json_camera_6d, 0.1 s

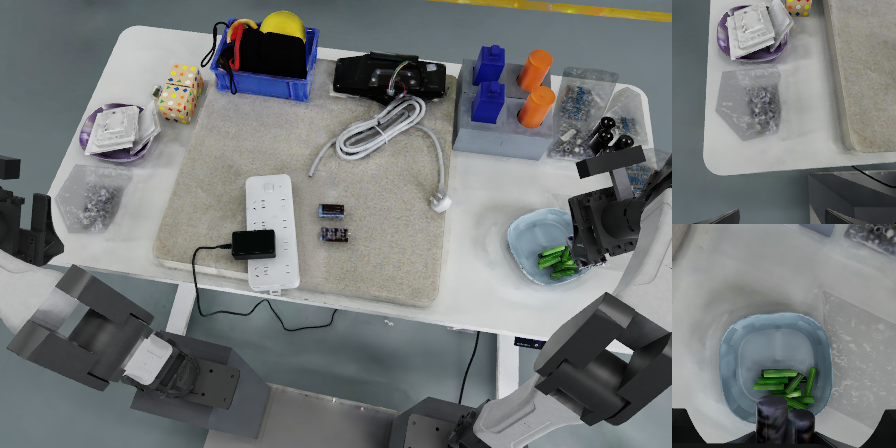R 419 45 825, -12 9 99, 96 -25 14, 46. L -456 32 757, 14 -15 98, 97 20 -11, 73. Camera 873, 0 -42 -91
{"right": {"position": [0.419, 0.045, 0.825], "rotation": [-0.258, -0.964, 0.062, 0.959, -0.248, 0.136], "gripper": 0.046}, "left": {"position": [-0.456, 0.032, 0.757], "rotation": [0.181, -0.968, -0.172, 0.974, 0.201, -0.108], "gripper": 0.073}}

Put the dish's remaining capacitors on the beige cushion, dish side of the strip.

{"right": {"position": [0.415, 0.043, 0.813], "rotation": [-0.266, -0.963, 0.049, 0.957, -0.258, 0.129], "gripper": 0.001}, "left": {"position": [-0.456, 0.032, 0.757], "rotation": [0.180, -0.969, -0.171, 0.974, 0.200, -0.110], "gripper": 0.073}}
